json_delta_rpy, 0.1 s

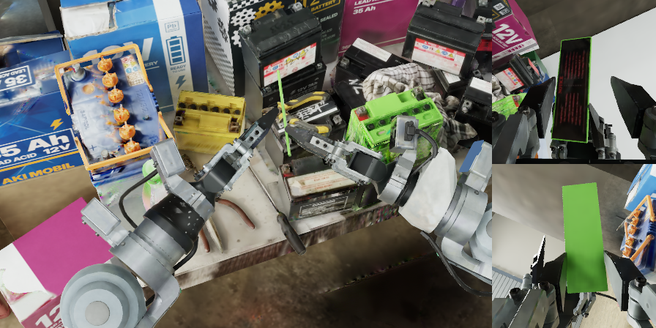R 584 -61 316, 59 79 15, 42 -14 -90, 34. L 598 -29 337, 61 -78 15, -38 -13 92, 49. Camera 116 100 1108, 48 -10 -87, -21 -98 0

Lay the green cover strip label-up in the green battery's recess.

{"right": {"position": {"x": -2.5, "y": -1.9, "z": -0.2}, "rotation": {"roll": 2.8, "pitch": 0.6, "yaw": -0.9}, "grip": 0.00}, "left": {"position": {"x": 1.5, "y": -3.4, "z": 0.3}, "rotation": {"roll": -0.3, "pitch": 0.0, "yaw": -0.1}, "grip": 0.48}}
